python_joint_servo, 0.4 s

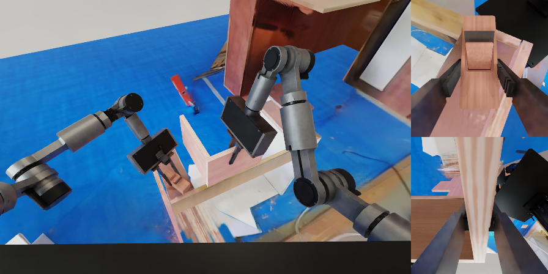R joints 158 -112 -84 -59 2 131 84, 487 -76 784, -13 22 -97, -90 -44 1, 15. L joints -137 -91 139 -51 -68 90 93, 505 117 632, -36 -45 -82, -78 62 0, 40. Torso joints 429. Base. Camera 143 1 1281, 66 0 -75, -1 -100 0
right.servo_j([2.751, -1.962, -1.474, -1.031, 0.027, 2.279, 1.465])
right.gripper.move(0.015)
left.servo_j([-2.394, -1.586, 2.418, -0.898, -1.187, 1.562, 1.621])
left.gripper.move(0.040)
torso.move(0.429)
base.move(0.000, 0.000, 0.000)

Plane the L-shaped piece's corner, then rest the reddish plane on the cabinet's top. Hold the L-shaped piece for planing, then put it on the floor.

right.gripper.move(0.000)
left.servo_j([-2.389, -1.590, 2.417, -0.884, -1.183, 1.553, 1.634])
left.gripper.move(0.000)
